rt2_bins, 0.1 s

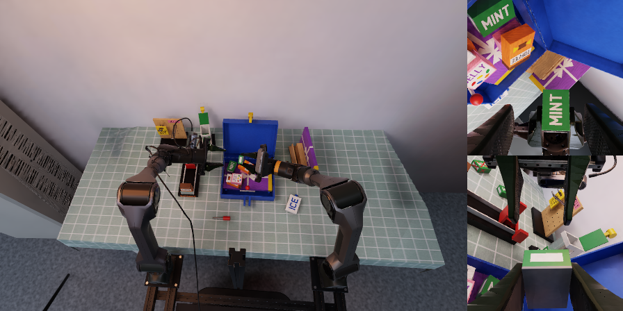R 376 11 163, 38 89 -23, 70 -12 70, 32. L 386 100 162, 22 -86 -46, 72 -17 68, 52. Camera -126 20 1053, 50 3 -86, 2 -100 -2

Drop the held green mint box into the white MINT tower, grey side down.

0 128 128 128 128 128 128 187 128 126 129 125 129 130 119
